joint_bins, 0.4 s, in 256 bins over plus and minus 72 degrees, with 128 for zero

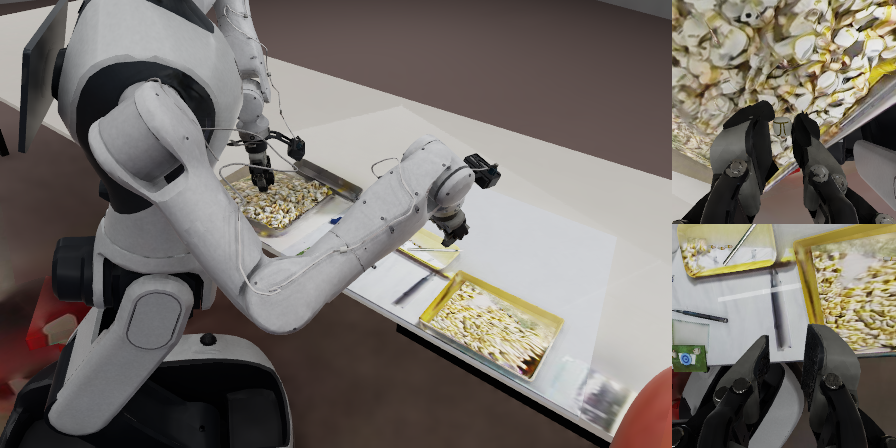R joints -46 -61 65 -94 -35 4 84, 506 -139 211, 34 46 -82, 48 -83 -27, 24. L joints -37 -25 89 -135 -24 38 -7, 169 322 74, 9 1 -100, -11 -99 -2, 12. Camera 133 -999 858, 14 81 -57, 99 -17 0

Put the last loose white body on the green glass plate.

128 128 128 128 128 128 128 50 153 89 86 136 120 132 119 0
